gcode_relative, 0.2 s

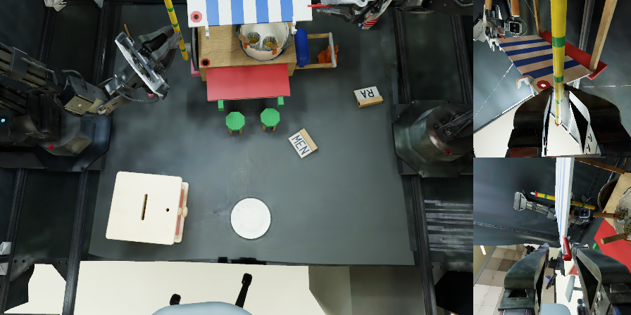R 185 -129 295, -7 100 0, 26 2 -96, 25. L 152 167 248, 60 -76 27, 79 62 0, 11. Camera -239 26 818, 22 1 -97, 2 -100 -1

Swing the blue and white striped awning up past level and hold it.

T1 G91 G1 X0.1 Y0.4 Z21.8 A-0.6 B7.8 C0.2 S23.6
T2 G91 G1 X0.0 Y0.0 Z0.0 A0.0 B0.0 C0.0 S0.0
